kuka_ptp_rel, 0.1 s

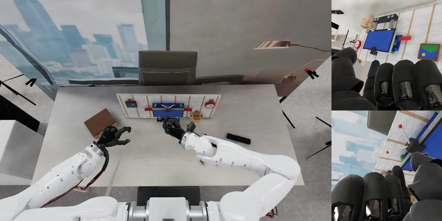R joints -33 -34 4 -125 -122 -10 13, 450 -29 289, 87 -7 -50, -20 -96 -21, 22, tips -17 -132 191, -8 -160 191, -19 -118 105, -9 -115 98, 5 -116 88. L joints -112 -7 154 -123 8 -11 35, 368 193 279, 3 -86 -52, 99 -5 15, 31, tips -22 135 201, -15 169 194, -13 122 113, 1 121 103, 13 122 91. Camera 22 -5 1233, 45 1 -89, -2 -100 -2

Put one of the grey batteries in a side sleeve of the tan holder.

R: PTP_REL {A1 -2.43, A2 1.29, A3 -0.11, A4 -2.50, A5 0.43, A6 2.71, A7 3.71}
R: GRIP(20.7)
L: GRIP(32.9)
